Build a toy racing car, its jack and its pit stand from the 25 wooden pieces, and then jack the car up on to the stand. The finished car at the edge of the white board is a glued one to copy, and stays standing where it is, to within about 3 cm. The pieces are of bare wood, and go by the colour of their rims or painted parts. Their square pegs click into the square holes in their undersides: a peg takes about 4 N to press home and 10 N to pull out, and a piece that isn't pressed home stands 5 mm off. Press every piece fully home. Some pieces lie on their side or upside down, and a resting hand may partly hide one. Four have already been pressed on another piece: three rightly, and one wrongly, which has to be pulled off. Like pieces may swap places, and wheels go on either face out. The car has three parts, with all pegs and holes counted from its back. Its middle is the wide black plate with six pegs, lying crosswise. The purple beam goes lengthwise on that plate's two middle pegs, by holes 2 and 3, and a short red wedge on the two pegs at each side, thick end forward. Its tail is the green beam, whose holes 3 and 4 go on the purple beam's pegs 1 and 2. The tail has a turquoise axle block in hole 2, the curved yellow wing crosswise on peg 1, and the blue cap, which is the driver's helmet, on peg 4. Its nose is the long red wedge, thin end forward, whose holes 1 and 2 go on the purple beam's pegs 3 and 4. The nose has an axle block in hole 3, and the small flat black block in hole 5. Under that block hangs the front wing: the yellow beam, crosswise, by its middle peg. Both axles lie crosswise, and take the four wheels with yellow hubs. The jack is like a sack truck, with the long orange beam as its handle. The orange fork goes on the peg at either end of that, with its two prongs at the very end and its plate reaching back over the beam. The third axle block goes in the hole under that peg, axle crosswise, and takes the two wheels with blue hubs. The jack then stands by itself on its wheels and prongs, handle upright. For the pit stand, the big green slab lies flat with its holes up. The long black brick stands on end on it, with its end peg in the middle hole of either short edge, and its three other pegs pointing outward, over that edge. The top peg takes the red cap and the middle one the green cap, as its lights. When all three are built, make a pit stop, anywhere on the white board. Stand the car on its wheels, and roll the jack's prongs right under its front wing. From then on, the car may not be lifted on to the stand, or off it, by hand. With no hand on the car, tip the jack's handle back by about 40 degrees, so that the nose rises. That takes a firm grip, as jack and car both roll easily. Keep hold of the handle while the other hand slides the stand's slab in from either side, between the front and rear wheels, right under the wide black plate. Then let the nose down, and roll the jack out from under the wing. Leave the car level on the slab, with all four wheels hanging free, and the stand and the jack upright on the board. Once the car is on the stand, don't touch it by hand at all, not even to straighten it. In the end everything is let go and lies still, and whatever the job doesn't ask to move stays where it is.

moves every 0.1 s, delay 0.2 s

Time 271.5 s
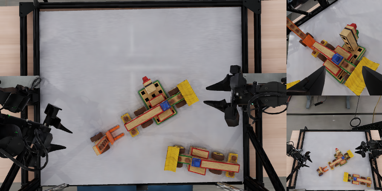C589 R548660251418557499527541587045 L439664218568563462543508590047

L498489501501503494500
L499496501
hold
hold
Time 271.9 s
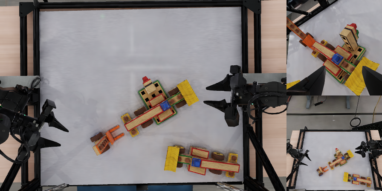C589 R548660251418557499527541587045 L438661219572556458551499586047

hold
hold
hold
hold
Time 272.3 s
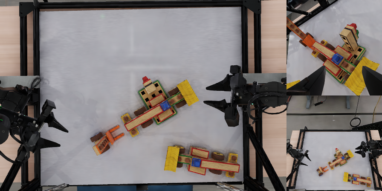C589 R548660251418557499527541587045 L438661219572556458551499586047

hold
hold
hold
hold
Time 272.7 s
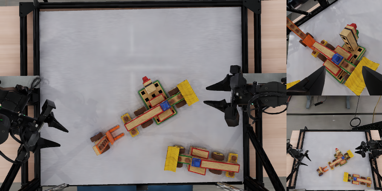C589 R548660251418557499527541587045 L438661219572556458551499586047

hold
hold
hold
hold
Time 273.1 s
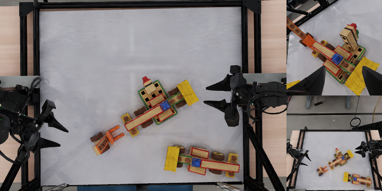C589 R548660251418557499527541587045 L438661219572556458551499586047

done
